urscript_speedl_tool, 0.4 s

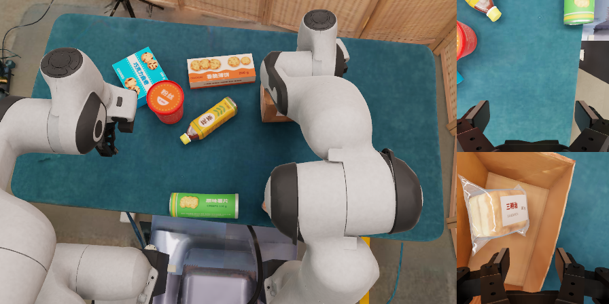R 241 1019 513, 12 99 -3, 30 -6 -95, 47. L -272 886 329, 1 100 -2, -6 -2 -100, 85. Camera 1194, 1 95 30, 100 -1 0

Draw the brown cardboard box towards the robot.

speedl(in_tool([-0.002, 0.018, -0.007, 0.04, -0.12, 0.36]), a=5) # right
rq_move(113) # right
speedl(in_tool([0.000, 0.000, 0.000, 0.00, 0.00, 0.00]), a=5) # left
rq_move(0) # left
